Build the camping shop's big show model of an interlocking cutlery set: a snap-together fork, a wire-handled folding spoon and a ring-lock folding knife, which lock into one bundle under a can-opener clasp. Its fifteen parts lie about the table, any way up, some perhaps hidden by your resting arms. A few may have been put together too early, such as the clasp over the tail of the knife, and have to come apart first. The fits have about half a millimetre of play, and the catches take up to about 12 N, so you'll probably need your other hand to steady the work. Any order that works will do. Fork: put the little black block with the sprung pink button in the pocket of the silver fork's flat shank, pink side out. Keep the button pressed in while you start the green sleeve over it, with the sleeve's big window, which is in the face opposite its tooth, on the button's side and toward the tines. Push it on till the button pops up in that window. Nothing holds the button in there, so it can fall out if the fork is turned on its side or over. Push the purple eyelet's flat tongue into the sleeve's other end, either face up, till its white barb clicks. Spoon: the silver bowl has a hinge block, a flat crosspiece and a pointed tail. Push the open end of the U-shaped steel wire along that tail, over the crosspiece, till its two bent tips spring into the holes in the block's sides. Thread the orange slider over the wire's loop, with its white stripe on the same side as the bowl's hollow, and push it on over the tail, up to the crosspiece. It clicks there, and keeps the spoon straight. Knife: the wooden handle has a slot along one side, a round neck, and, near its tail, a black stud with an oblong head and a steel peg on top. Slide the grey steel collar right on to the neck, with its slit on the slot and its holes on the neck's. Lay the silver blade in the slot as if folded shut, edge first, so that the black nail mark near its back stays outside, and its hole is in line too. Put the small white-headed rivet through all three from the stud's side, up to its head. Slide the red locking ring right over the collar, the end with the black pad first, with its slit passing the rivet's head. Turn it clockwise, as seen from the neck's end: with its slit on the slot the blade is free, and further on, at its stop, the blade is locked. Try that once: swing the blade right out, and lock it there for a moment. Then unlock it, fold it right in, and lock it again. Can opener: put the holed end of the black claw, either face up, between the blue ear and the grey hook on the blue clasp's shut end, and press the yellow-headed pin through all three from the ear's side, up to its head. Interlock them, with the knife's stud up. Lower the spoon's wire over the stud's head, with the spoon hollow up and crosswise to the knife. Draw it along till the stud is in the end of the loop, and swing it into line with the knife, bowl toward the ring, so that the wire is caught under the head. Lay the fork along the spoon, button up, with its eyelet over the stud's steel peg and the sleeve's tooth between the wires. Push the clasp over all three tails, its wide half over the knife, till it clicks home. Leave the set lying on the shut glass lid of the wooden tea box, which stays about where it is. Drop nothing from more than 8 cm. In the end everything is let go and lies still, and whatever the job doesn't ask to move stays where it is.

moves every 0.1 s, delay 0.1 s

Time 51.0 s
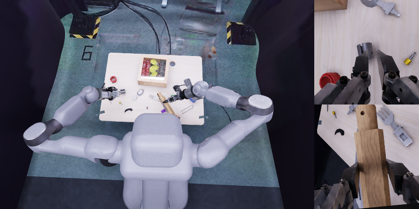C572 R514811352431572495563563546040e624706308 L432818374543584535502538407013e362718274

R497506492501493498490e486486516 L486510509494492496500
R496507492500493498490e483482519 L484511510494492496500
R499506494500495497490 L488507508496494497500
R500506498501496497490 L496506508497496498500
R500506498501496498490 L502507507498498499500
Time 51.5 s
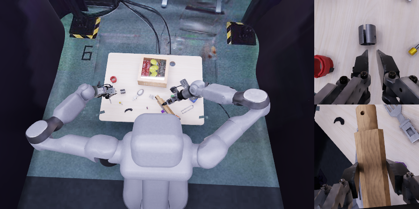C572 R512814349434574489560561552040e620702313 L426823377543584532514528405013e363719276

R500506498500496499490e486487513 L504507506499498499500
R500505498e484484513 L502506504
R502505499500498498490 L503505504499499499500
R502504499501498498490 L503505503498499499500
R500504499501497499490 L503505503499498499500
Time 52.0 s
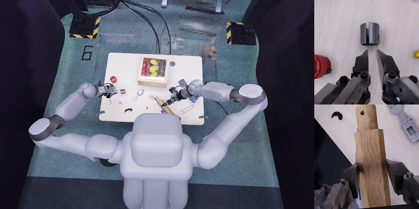C572 R512816348436576486558559556040e614698318 L427827379543585530517525405013e364722280

R500504499e486489510 L502505503499498499500
R500503499500498499490e485487510 L503504501
R503503499 L502501501
L502500500
L502499500
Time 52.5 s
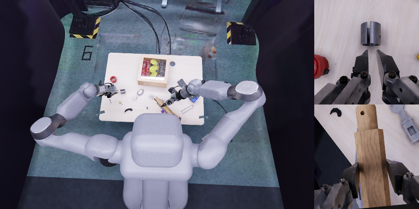C572 R511817348437576485557558558040e611695321 L427829380543585530519525405013e364723281

L503499500
L503499500
L503499500
L503499501
L503499501
L502499500
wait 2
L501499500500500499539
L501499500500500499539
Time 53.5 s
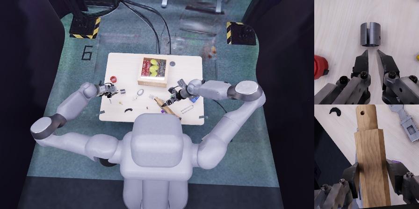C572 R512817348437576485557558558040e611695321 L428829380544585530519524405021e364723281

L500500500500500500530
L499500501500500500512
L500500501
L500499501
hold
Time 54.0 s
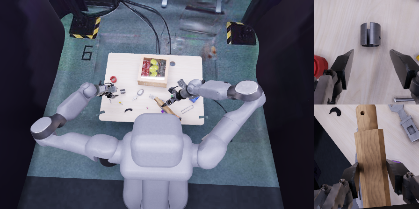C572 R512817348437576485557558558040e611695321 L427829380544585530519524405051e364723281

hold
L503503502
L505507503
L506510504501501499500
L504510503
L504512504
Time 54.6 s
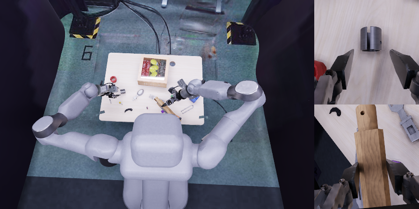C572 R512817348437576485557558558040e611695321 L429832381545584530518525405051e365725283

L505512504
L505511503
L502508503
L502506503
L502505502
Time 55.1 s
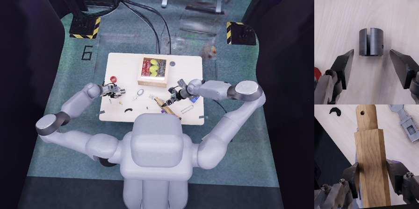C572 R512817348437576485557558558040e611695321 L432836383545584530518525405051e367728286

L503506502
L503506502
L502505502
L501504501
L500503501
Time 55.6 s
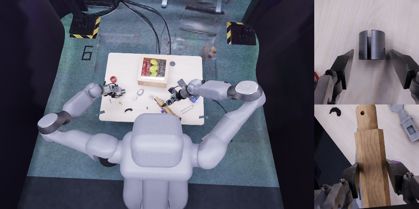C572 R512817348437576485557558558040e611695321 L433838383545584530518525405051e367729288

hold
hold
hold
L501501500500500500460
L501500500500500499460
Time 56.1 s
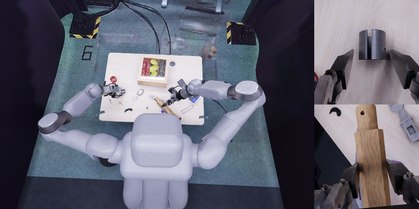C572 R512817348437576485557558558040e611695321 L433838384545584530518525405047e368729288

L500500500500500500460
L499500500500500500465
L500500500500500500465
L500500500500500500465
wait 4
R500500499499499501490 L500488500
R500500499498497501490 L500476500501501500490
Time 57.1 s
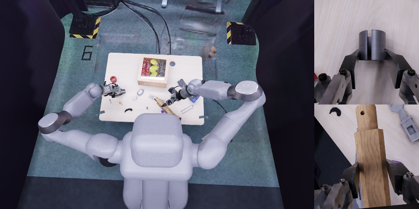C572 R512817348437576484556559558040e610695322 L433838383545584530518524405036e367728287

R500501500497497501490 L507465501507506499490
R500501501498497501490e485494510 L515462501512511498490
Re486491509 L512477499508507499490
R501501500499497500490 L518483498508507499490
R501500500498497501490 L528481496511511499490
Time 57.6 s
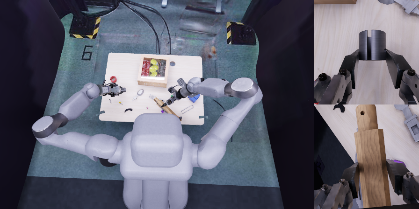C572 R511816347436574478552562559040e605693325 L437825383550579535507537407036e365724282

L521487495507508499490
R501502500499498501490e488496507 L523491493507508498490
R500501499498497501490e485495509 L529490493511510499490
R501502501 L523494492507507499490
R501501502499498500490 L525495491507508498490e500507496
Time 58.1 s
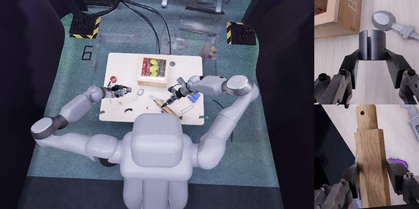C572 R511817347436572474548564559040e602692327 L449820380557573538495550414036e364724281

R501500499498497501490 L529494492511511499490e501509496
L525494493507507498490
R500502500498498501490e487497507 L526495493507507498490
R500501499498497501490e484498509 L531495493511510499490
R501502501 L526497492507508498490
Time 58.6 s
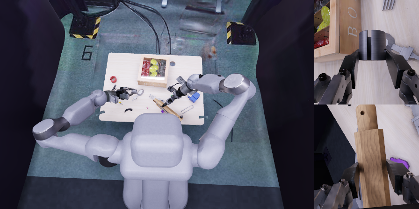C572 R511817347436570468544567559040e598692330 L462818376565565541482565426036e365727280

R501501501499498501490 L525499490507508498490
R500500500498496502490 L529498491511510499490
Re489500505 L525500489506508499490
R500501501499498500490e489499505 L525500489506508499490
R501501499498497500490 L527499491510510499490
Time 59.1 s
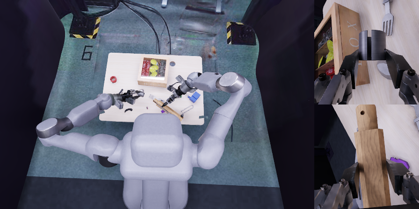C572 R511816347436568464541569560040e594693332 L473818371571559539474573437036e366730282

L524500489507508498490
R500502500499499501490 L518500491505506499490e503511499
R500501499498498501490 L517500492506506499490e503511499
Re490500504 L519498493506506498490
Re490498504 L514498494505505499490
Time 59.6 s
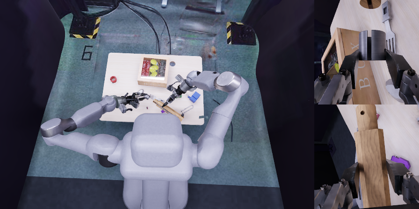C572 R512816347437567460537571559040e591694334 L483818367577552536468581451036e368735283

R501501500500499500490 L510499495503503499490
L508500495502502499490
R500500500499499501490 L508500496
L507500496
L507499496501501500490
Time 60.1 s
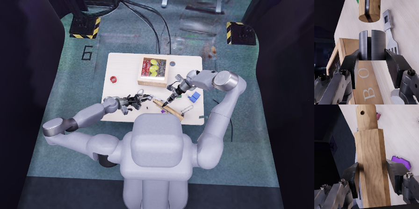C572 R512816347437566458536572559040e588693335 L488818364579550536467584456036e369737284

R500501500500499500490 L507499495
Re493499503 L506498497
L505499497
R501500500499499500490 L504499498
L503499498
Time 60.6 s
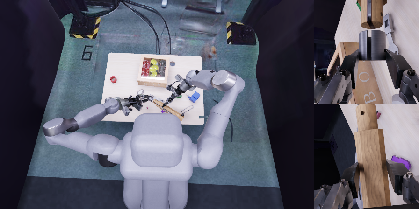C572 R512817347438565457535572560040e587693335 L490818363579550536467584457036e369737284

L502499499
hold
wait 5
L503498499503501498490
L505498498505502497490
L502502497503501498490
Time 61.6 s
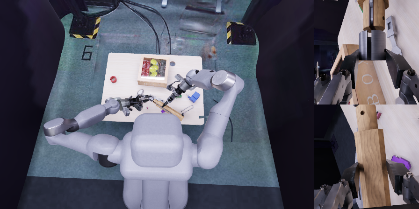C572 R512817347438565457535573559040e586694336 L492817362581546536468587461036e369738284

L499502500
L498501501
L498501501
hold
hold
L499501501
L499501501
L499500501
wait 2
L499500502499500501490
L500500501
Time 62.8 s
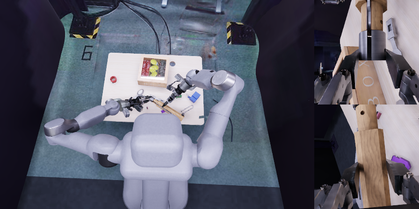C572 R512817347438565457535573559040e586694336 L491818362581546536468587462036e369738284

L501498501
L502498500
L503499500
L503499499
L503499499
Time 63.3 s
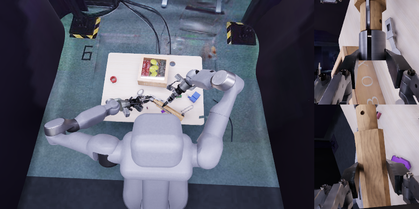C572 R512817347438565457535573559040e586694336 L492818362581546536468586461036e369738284

L503499498
L503500498
L503500498
hold
hold
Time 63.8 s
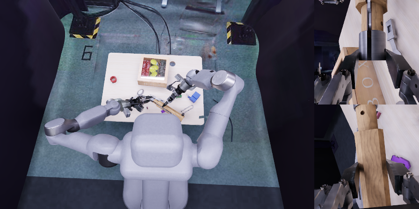C572 R512817347438565457535573559040e586694336 L492818362581546536468586461036e369739284

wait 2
L499500500501500500490
L496500501503499499490
L498500500
L500501499
L500500498
L499500498
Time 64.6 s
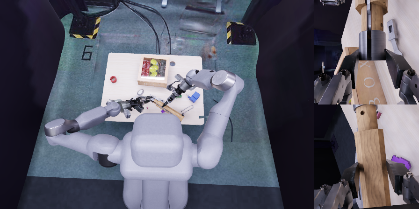C572 R512817347438565457535573559040e586694336 L493817361581544538469588463036e369739284

L498501500
L498503501
L499503502
L500502502
L499501502
L499500503
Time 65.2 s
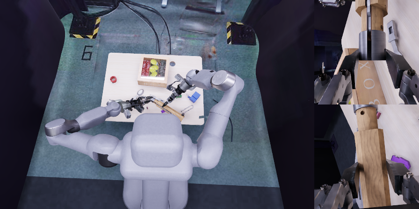C572 R512817347438565457535573559040e586694336 L493818361581544538469588463036e369739284

L498499502
L498498501
L497499501
L497499501
L497500501
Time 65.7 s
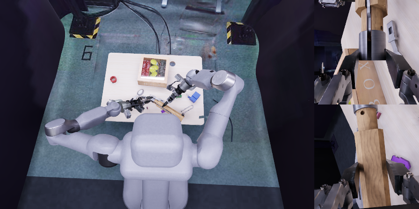C572 R512817347438565457535573559040e586694336 L493818361581544538469588463036e369739284

L497501502
L498501502
L498500502
L498500501
L498500501
L498500501
L498500501
L498501501
L498501501
L498500501
L498500501
L498501501
L498501501
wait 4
L501501500
L503501498
L505501497
L505501496
L507500495
L508500495
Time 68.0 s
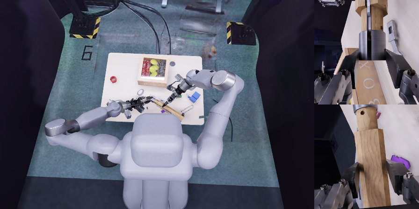C572 R512817347438565457535573559040e586694336 L494818361581545539469588463036e370739284

L509500494
L506500496
L506500496
L507500495
L509501494
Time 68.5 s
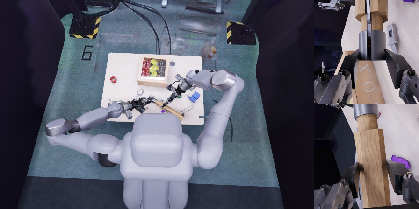C572 R512817347438565457535573559040e586694336 L495818360581545539469588463036e370740284

L507501495
L506500495
L507500495
L507501495
L506501496497501501490
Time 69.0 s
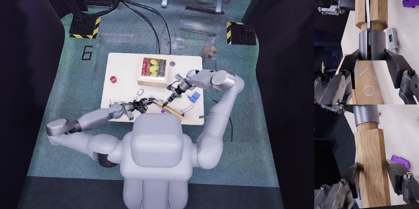C572 R512817347438565457535573559040e586694336 L498818358581544539469588463036e370741284

L505501496494501503490
R498499500 L505500496496501502490
R498499501 L505499496
L504500497
L503500497
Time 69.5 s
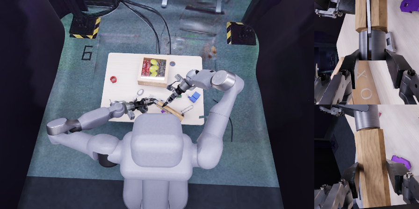C572 R512817347438565457535573559040e586694336 L499818357580548536467585459036e371741285

L502500498
R501500499 L500501499
hold
hold
hold
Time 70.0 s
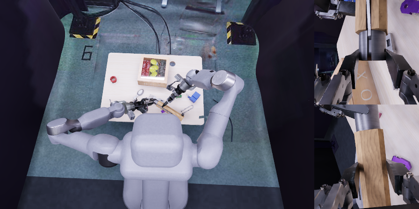C572 R512816347438565457535573559040e586694336 L499818357580548535467585459036e371741285

hold
L500501500500500501514
L500501500500499501514
L500501500500499500512
L502498499500501499505
L502498499
L501498501
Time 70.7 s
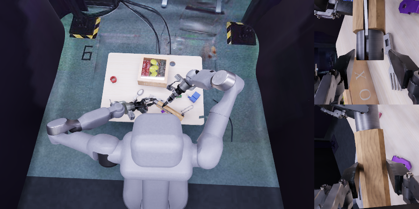C572 R512816347438565457535573559040e586694336 L499819357580549535467585459048e370740285

L501498500
L501498500
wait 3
L490492495
L479486490
L471486490500500505500
L470487491500501510500
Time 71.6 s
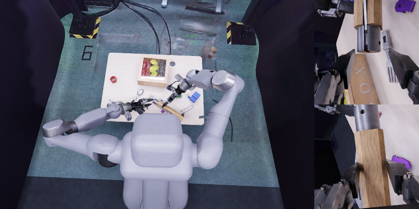C572 R512816347438565457535573559040e587693335 L491816354578552535464583459048e367734280

L472485493500501510500
R499501501501502500490 L470488496500501511500
R499501501501503499490 L467493499500502512500
R498500500501503499490 L468493501500501512500
R497499501502502499490 L467496503500501512500
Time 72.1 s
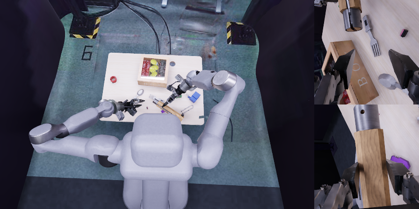C572 R512817347437566459538572559040e587693335 L474813352566568533445573459048e363722273

R497499501502503499490 L467497503500502512500
R497499501501503499490 L466498505500501513500
R497499500501503499490e498494499 L466499506500501513500
R497499501501503499490e498493499 L466500505500502513500
R498500500502502499490 L466501506500501512500
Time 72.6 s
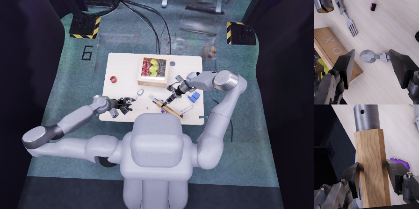C572 R511817347436568464542570558040e588691334 L458813353551580531430559460048e361717269

R497500500502502499490 L465502508501501512500
R497500500501503499490 L464504508500502513500
R498500501501503499490 L465504508500501513500
R498500501501503499490 L466505509500501513500
R497499501502503499490 L466507508500501513500
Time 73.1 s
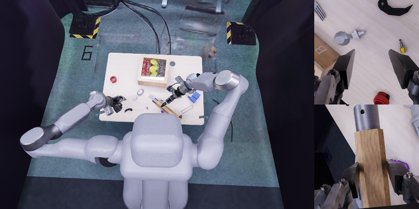C572 R510818348437570468546568557040e589689333 L440816355532590529417541462048e361715268

R497499501502503499490 L467506509500501512500
R497498501501503499490 L468508509500501512500e501511503
R497499501501503499490 L467510511500501513500e502514505
R497499501 L469512508499501512500
R497499501502502499490 L471515508499501512500
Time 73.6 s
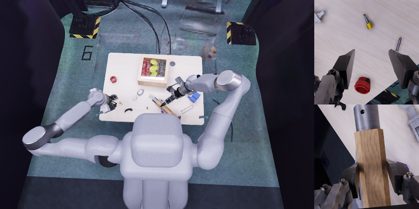C572 R509818348437572473551565556040e590687333 L423821360510595529409520464048e362719270

R496500502502503499490 L474517509500501512500
R496498500 L480517507499501510500
R497499500501502500490 L484515504499501507500
R498499502 L490513504499501505500
R498499501501502499490 L494514503499500504500
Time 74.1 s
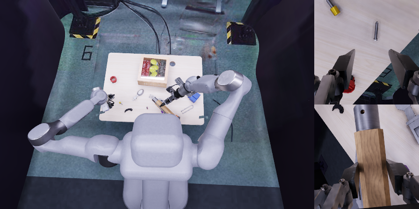C572 R509819348437574477554564555040e591686332 L411828364493596529406503467048e363724275

R498499502 L497512503
R497498500 L497510501499500502500
R498499501 L497508502
R498499501501501500490 L499508501500500501500
R498499501 L498507501
